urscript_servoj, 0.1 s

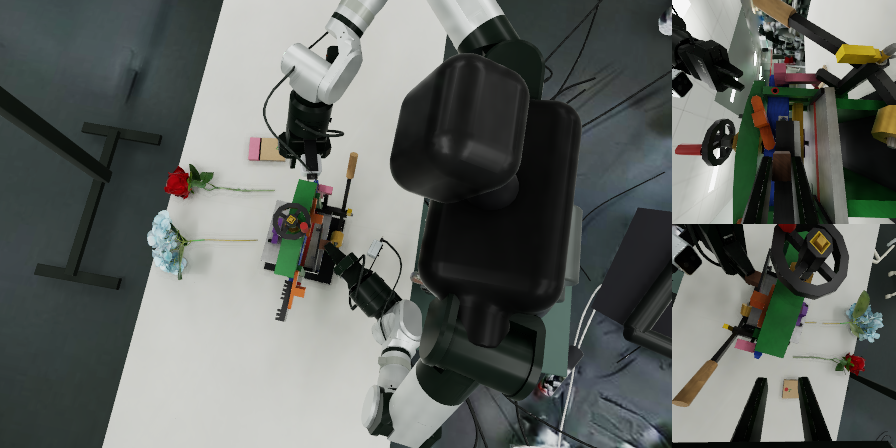R joints -94 -74 88 -113 85 -44 39, 353 -110 281, 8 41 -91, 93 30 22, 30. L joints -26 42 -85 -89 -106 63 40, 249 59 167, 81 -58 0, -2 -4 -100, 18. Camera 198 234 1250, 5 -22 -97, -98 -22 0
servoj([-1.6475, -1.2895, 1.5273, -1.9771, 1.4885, -0.7615, 0.6818]) # right
rq_move(166) # right
servoj([-0.4575, 0.7264, -1.4775, -1.5474, -1.8575, 1.1013, 0.7026]) # left
rq_move(203) # left

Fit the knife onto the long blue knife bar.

rq_move(163) # right
servoj([-0.4985, 0.6919, -1.4789, -1.5209, -1.8627, 1.0617, 0.7259]) # left
rq_move(255) # left
